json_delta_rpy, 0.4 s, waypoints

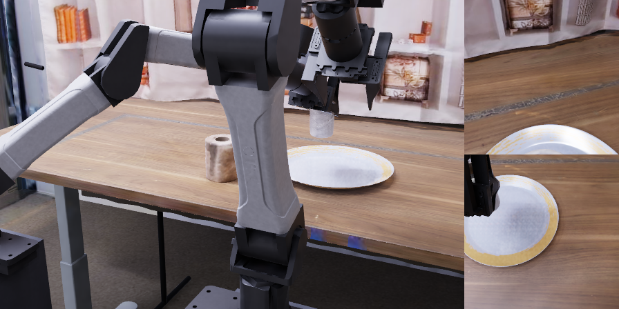R 333 -258 223, 72 -2 -70, -2 -100 1, 74. L 567 -154 139, 90 -27 -35, -29 -96 0, 48. Camera -590 -483 460, 85 40 -33, 42 -91 0

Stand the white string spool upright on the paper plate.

{"right": {"position": {"x": -0.1, "y": 0.0, "z": -0.3}, "rotation": {"roll": 0.0, "pitch": 0.1, "yaw": 0.0}}, "left": {"position": {"x": 3.7, "y": -6.3, "z": -88.8}, "rotation": {"roll": 0.5, "pitch": 0.3, "yaw": -0.3}, "grip": 0.05}}
